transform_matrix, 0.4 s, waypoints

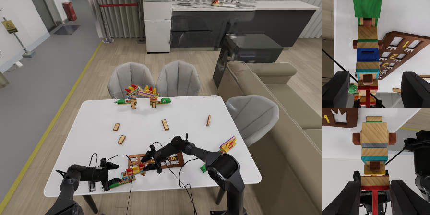R 250 95 133, -23 82 -52, -96 -27 1, 30. L 217 238 115, 25 -61 -75, 95 32 6, 56. Camera -68 23 907, 69 -3 -72, -5 -100 0
right matrix: 0.135 -0.963 -0.232 0.250 -0.506 -0.268 0.820 0.095 -0.852 0.007 -0.524 0.133; gripper: 0.030
left matrix: -0.201 0.947 0.249 0.217 0.725 0.315 -0.612 0.238 -0.659 0.057 -0.750 0.115; gripper: 0.056

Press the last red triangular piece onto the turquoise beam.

right gripper: 0.000
left matrix: -0.202 0.952 0.229 0.212 0.700 0.304 -0.647 0.231 -0.685 0.029 -0.728 0.118
